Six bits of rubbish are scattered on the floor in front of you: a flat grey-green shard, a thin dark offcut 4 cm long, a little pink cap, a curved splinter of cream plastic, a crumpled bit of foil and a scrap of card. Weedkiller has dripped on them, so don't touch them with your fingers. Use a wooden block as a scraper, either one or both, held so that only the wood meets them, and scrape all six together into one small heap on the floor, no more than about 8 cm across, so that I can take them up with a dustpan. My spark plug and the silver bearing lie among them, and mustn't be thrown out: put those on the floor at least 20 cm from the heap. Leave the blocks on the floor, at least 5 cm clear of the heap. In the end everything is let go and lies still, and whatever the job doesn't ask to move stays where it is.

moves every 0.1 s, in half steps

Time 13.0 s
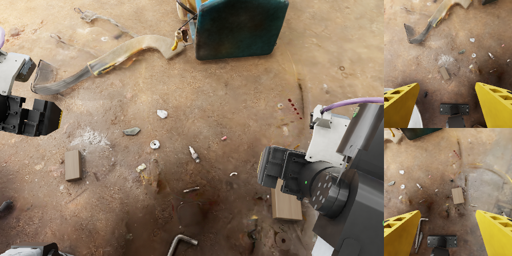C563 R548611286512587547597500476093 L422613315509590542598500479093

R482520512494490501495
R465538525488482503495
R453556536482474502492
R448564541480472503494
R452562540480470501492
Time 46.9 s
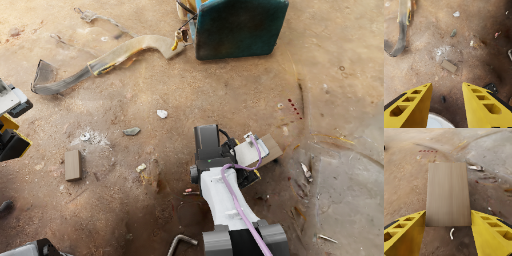C563 R539672312565566538546505412069 L411628308528592528572499430048

R535500483491514490490
R535500483491514490490
R535500481491514490490
R530500480493512489490
R523500478493510489490
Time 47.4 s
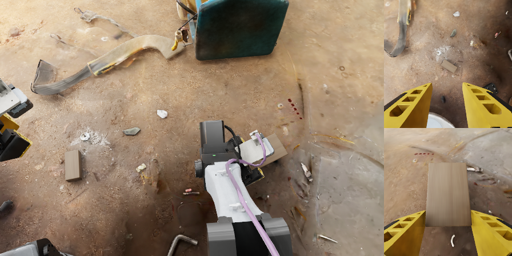C563 R542672313566566534542505409069 L411628308528592528572499430048

R521500476491508490490
R519500477491508490490
R519500477491506490490
R520500479491506490490
R518500481491506490490
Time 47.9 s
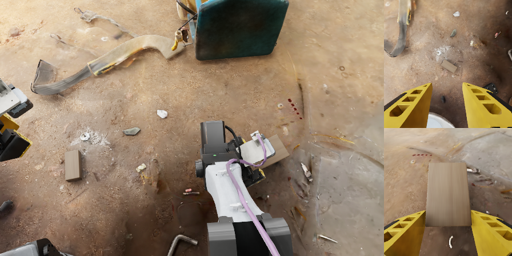C563 R543672312568566532540503409069 L411628308528592528572499430048

R513500485494504493490
R507502488495502495490
R502500493
R501502496
hold
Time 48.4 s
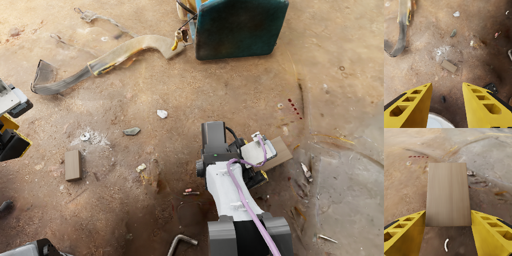C563 R545672311571564530539500408069 L411628308528592528572499430048

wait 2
R495522497499502502490
R492540494495504503490
R489550490495504503490
R486548491
R484538494
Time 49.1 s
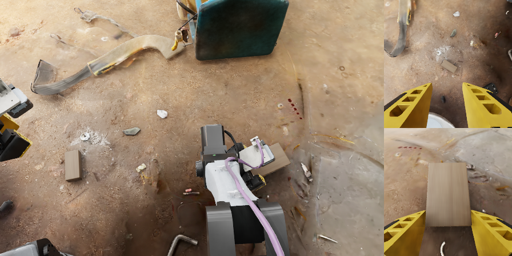C563 R545678309571566525536496407069 L411628308528592528572499430048

R483534498
R477530499
R473526500
R462522495
R448522490
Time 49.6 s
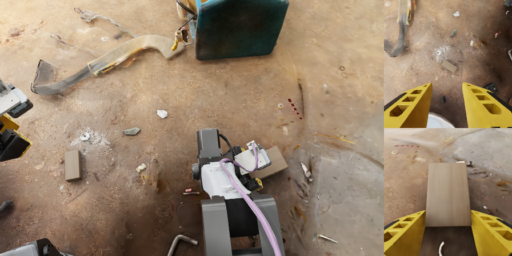C563 R544680308573564525534497406069 L411628308528592528572499430048

R434524481498494507490
R432524473495496505490
R431524463493498506490
R430524459491500504490
R428524456491500506490
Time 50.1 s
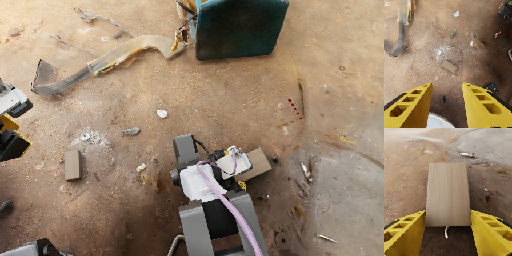C563 R531681306573561529537500407069 L411628308528592528572499430048

R426524456489502507490
R425526454490502509490
R425526454488504511490
R424524450488504511490
R424524449488504511490
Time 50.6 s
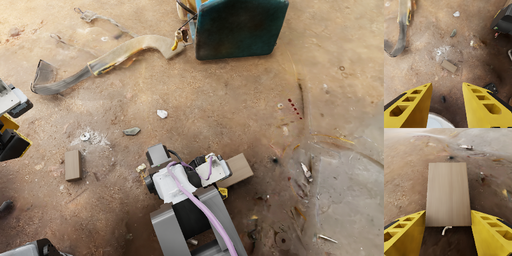C563 R518681302573561531538501407069 L411628308528592528572499430048

R426524448486504510490
R427524446486504510490
R434522448486506510490
R440522449485506508490
R449522453485508508490
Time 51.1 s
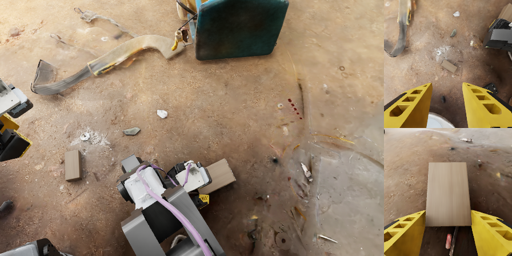C563 R506682298573560532539501408069 L411628308528592528572499430048

R458520455485508508490
R467520457484508510490
R472520460484506510490
R486516466483506508490
R497510472483504506490
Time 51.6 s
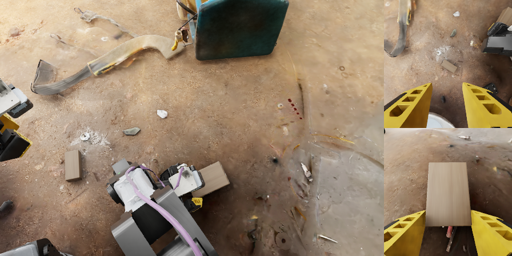C563 R503682296573561531537503407069 L411628308528592528572499430048

R509500477483504506490
R518490479483504506490
R523472484483502506490
R532454486485502506490
R520442505486490503490
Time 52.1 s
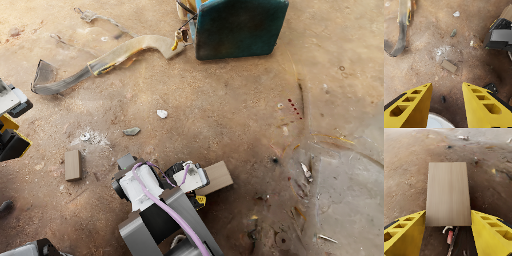C563 R505680297572563529535503406069 L411628308528592528572499430048

R507438519486476501490
R487454538485462497490
R470468561487454499490
R458474580494448499490
R450474592498444500490
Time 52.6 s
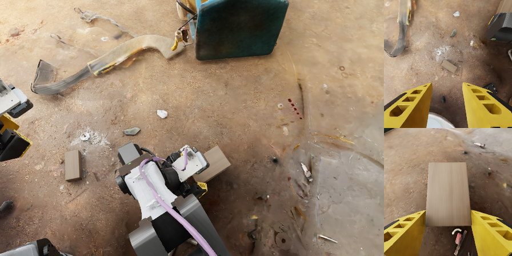C563 R503676305565565538553497415069 L411628308528592528572499430048

R449474597500442500490
R446474601502440501490
R443474602502440501490
R439476603501440504490
R435478604501438506490
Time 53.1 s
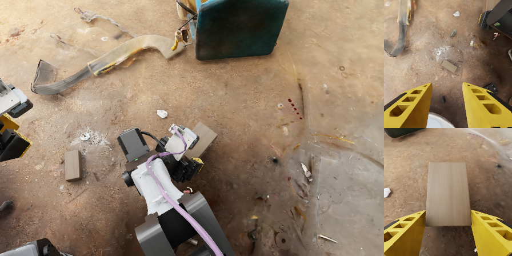C563 R497675320552565555576494435069 L411628308528592528572499430048

R431480607503438505490
R428486610503436505490
R426490609503436505490
R424490609504434507490
R422484610506434509490
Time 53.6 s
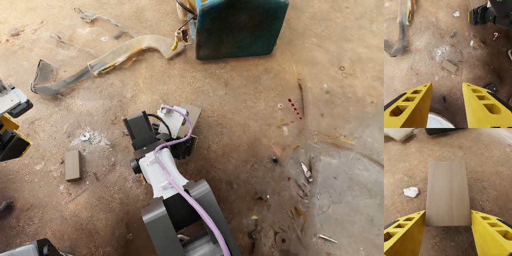C563 R491675335535567565591492459069 L411628308528592528572499430048

R418478611506434509490
R416476611509432510490
R415476609509432510490
R416476605509432510490
R429476579511446510490
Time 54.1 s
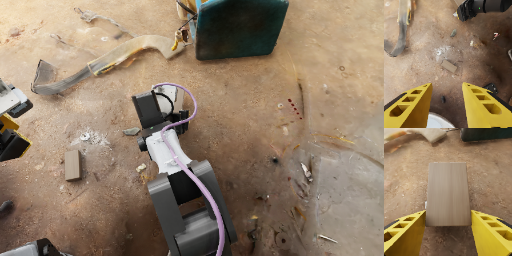C563 R484676352513570570599493488069 L411628308528592528572499430048

R429472571511448510490
R431472564511450510490
R433470570511452512490
R445474552511460510490
R451478543508464508490
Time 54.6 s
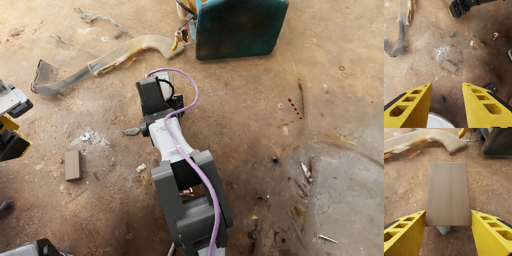C563 R478676362498569572600495507069 L411628308528592528572499430048

R451480537508464508490
R450480539508466508490
R453476536509468510490
R455476534509470510490
R454476532509472510490
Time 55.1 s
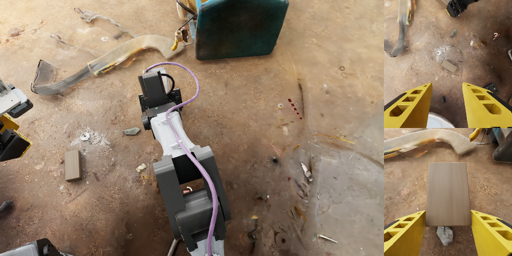C563 R475676366491570571598495518069 L411628308528592528572499430048

R454476532509472510490
R456476531509472510490
R461476526509476510490
R463476519511478510490
R467476516510482508490
